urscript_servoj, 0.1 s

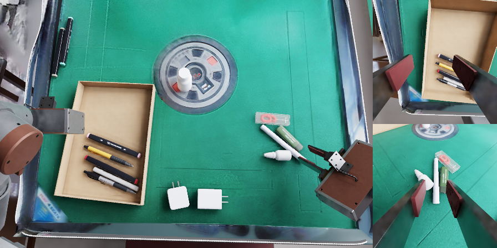R joints 110 -54 -111 -103 60 64 -24, 447 -249 64, 49 55 -68, 75 -66 0, 30. L joints -114 -93 119 -112 -4 126 -32, 497 327 128, 18 3 -98, 3 -100 -2, 60. Camera 350 26 763, 24 3 -97, 2 -100 -2
servoj([1.9251, -0.9507, -1.9306, -1.7955, 1.0484, 1.1179, -0.4265]) # right
rq_move(163) # right
servoj([-1.9869, -1.6162, 2.0805, -1.9591, -0.0651, 2.1972, -0.5640]) # left
rq_move(74) # left

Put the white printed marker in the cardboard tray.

rq_move(162) # right
servoj([-2.0311, -1.5434, 1.9283, -1.9189, -0.2188, 2.2976, -0.4641]) # left
rq_move(76) # left
